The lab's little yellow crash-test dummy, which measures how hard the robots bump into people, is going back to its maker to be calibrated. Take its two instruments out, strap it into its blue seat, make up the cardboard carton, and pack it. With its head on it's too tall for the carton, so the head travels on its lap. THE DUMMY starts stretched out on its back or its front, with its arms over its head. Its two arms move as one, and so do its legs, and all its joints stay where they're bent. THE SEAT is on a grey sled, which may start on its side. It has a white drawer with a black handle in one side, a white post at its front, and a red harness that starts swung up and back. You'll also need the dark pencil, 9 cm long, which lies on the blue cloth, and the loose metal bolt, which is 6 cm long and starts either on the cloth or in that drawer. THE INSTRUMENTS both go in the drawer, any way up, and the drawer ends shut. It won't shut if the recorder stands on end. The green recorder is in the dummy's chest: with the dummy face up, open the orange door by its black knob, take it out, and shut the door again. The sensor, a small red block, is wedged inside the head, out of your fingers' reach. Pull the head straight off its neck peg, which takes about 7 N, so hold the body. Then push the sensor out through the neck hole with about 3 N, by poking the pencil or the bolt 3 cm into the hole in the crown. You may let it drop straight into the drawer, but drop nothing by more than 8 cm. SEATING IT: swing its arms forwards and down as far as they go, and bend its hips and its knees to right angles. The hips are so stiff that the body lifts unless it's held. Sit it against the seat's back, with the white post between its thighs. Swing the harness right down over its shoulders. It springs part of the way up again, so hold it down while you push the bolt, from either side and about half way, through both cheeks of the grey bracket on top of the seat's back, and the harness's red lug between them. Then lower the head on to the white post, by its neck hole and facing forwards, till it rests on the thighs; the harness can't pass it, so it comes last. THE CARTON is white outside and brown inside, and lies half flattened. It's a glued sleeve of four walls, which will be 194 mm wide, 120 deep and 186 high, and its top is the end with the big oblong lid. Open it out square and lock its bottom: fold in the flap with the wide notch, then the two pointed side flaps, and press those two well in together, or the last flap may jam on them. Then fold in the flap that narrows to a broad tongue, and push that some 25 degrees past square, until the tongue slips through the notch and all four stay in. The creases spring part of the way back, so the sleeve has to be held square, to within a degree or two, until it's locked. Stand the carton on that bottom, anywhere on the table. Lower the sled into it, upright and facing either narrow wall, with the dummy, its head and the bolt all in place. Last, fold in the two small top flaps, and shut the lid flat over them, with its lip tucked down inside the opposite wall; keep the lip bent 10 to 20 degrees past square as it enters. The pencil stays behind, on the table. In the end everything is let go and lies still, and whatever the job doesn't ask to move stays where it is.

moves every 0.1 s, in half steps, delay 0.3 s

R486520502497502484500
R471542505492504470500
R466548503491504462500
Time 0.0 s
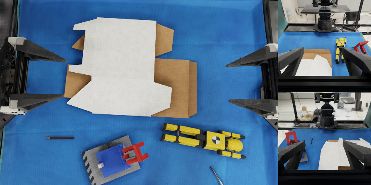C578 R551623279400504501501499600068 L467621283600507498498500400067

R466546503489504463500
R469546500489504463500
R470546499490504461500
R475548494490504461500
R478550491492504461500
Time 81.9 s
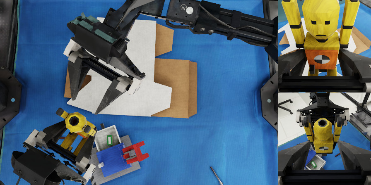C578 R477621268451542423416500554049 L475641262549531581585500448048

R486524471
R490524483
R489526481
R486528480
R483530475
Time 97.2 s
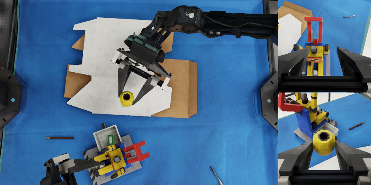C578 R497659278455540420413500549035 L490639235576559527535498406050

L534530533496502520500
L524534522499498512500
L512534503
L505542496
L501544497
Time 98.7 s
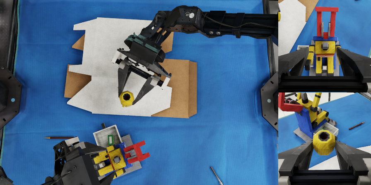C578 R497659278455540420413500549035 L486651239566570526537499407050

L485560492
L495554498
L501552502
L504554503
L504548503
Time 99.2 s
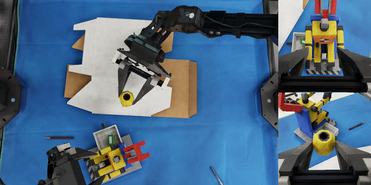C578 R497659278455540420413500549035 L481661237567570525537498407050

L502540504
L505534506
L506530508
L508530512
L509530514
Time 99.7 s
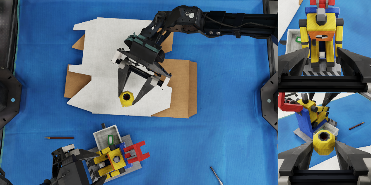C578 R497659278455540420413500549035 L482668236568570524535498406050

L509532514
L506528513
L503524512
L501520511
L501518511
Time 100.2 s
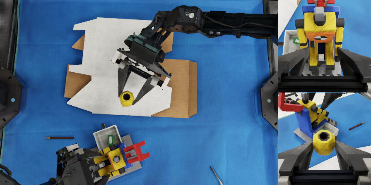C578 R497659278455540420413500549035 L484671236568570524535498406050

L501516511
L499518512
L499514507
L499512507
L497512508
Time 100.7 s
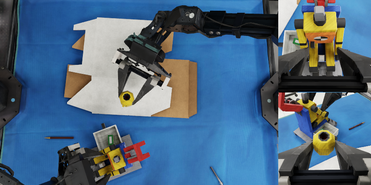C578 R497659278455540420413500549035 L484672236568570524535498406050

L491490504
L482466500
L476448496501500502500
L475436485
L469464491494508512489
L466492503493512521489
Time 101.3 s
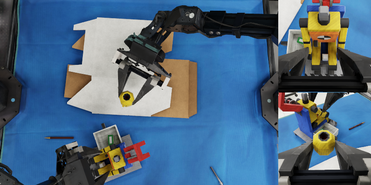C578 R497659278455540420413500549035 L482668239566571527537501407049

L462516518491514531483
L458530532491514536488
L453538532491514536493
L448542530491514536500
L446546526491514536500
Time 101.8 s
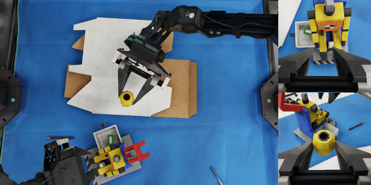C578 R497659278455540420413500549035 L475666240557580520528503404032

L448548525491514536500
L447550523491514536500
L446552522491514536500
L448548521491512533500
L454542515492508529500
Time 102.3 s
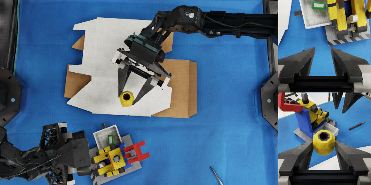C578 R497659278455540420413500549035 L463677247532594509513505401028

L463536511492508524500
L476526505494504516500
L481520507495502513500
L478518506497504512500
L478518509497504512500
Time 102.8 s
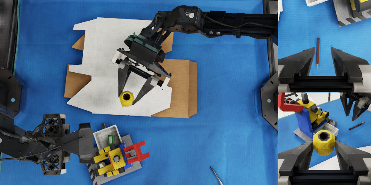C578 R497659278455540420413500549035 L454684251515599503504503400028

L479516508499504512500
L481514507499502512500
L483516506498502510500
L481516507498504510500
L485514505498502510500
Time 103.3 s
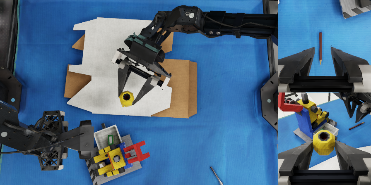C578 R497659278455540420413500549035 L450687253506600501501501400028

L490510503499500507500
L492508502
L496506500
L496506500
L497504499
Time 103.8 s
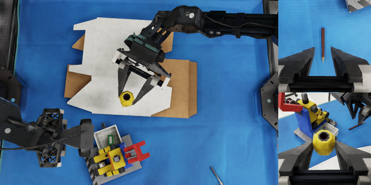C578 R497659278455540420413500549035 L448689254502600501499501400028

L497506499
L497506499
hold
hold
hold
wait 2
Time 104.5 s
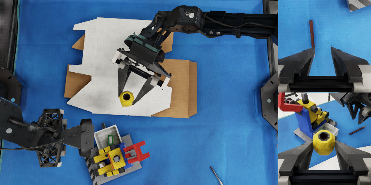C578 R497659278455540420413500549035 L448689254501600500499500400028

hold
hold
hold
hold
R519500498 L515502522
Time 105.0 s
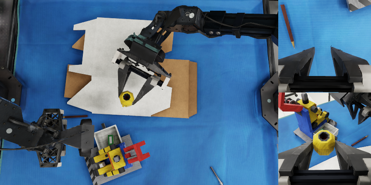C578 R497659278455540420413500549035 L448689254501600500499500400028

R535500494 L529504546500496500500
R545498492 L538504560500492500492
R542486495 L539502552499492498492
R535484494 L534500539499494498495
R522486496 L527498520
R513488498 L524496517
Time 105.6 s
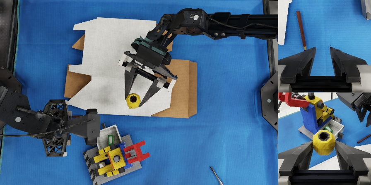C578 R503661276456540420413502549035 L452691263500600501501501400021

R508488498 L523496516498498496500
R504488500 L524496517
R504486498 L521496516
R504488500 L522496514499496498500
R503492501 L521496512
